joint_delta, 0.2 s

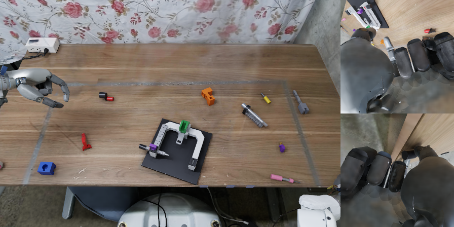R joints -86 -9 22 -113 -2 -44 -43, 311 -630 10, 61 -30 -73, 44 90 -1, 13, tips -47 -142 236, -47 -164 235, -18 -133 140, 0 -134 138, 15 -145 126. L joints 45 68 5 -83 -23 -19 -60, 477 321 253, -37 -57 -73, 92 -15 -35, 21, tips -60 148 217, -60 177 217, -27 150 121, -12 153 121, 8 162 108. Camera 32 1 866, 55 -1 -84, -1 -100 0

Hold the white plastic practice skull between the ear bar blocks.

R496500503482502485502487l500500500 L500500500500500500500503t500501500i500499500m500500500r500500500
